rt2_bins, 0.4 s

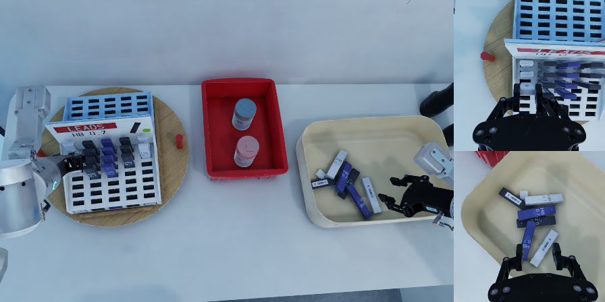R 493 -224 130, 42 40 -81, 73 -68 5, 40. L 548 432 176, 51 6 -86, 11 -99 0, 19. Camera 300 203 868, 35 -10 -93, -3 -99 10

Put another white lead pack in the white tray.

0 122 115 132 136 125 101 109 128 128 128 128 128 128 231
